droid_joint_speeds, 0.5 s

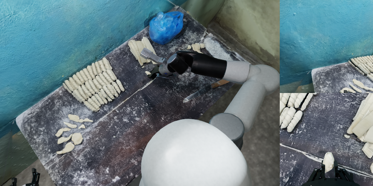R joints 66 80 -74 -112 103 50 -25, 452 -303 103, 49 15 -86, 30 -95 0, 19. L joints 14 25 -53 -121 -17 47 -57, 395 432 249, 93 -25 -28, -26 -97 0, 69. Camera 133 59 1021, 27 -24 -93, -66 -75 0

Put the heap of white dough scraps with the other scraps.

[-0.13, -0.73, 0.23, 0.22, -0.64, 0.22, 0.42, 0.76, 0.00, 0.00, 0.00, 0.00, 0.00, 0.00, 0.00, 0.00]
